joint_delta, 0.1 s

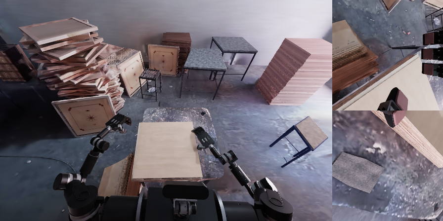R joints 139 -62 -138 -72 31 9 4, 639 -267 93, 19 79 -58, 92 -36 -18, 117, tips -38 83 168, 67 209 226, 64 236 201, 63 256 169. L joints 31 42 126 85 108 32 4, 657 470 276, 8 -92 -39, -87 -26 41, 80, tips -28 -96 160, -7 -179 186, -13 -203 163, -13 -221 132. Camera -63 69 1344, 67 2 -74, 4 -100 1

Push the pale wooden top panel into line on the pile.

R504477504517489502495500t498501496m500500500r500500500 L500500500500500500500499t500500500i500500500m500500500
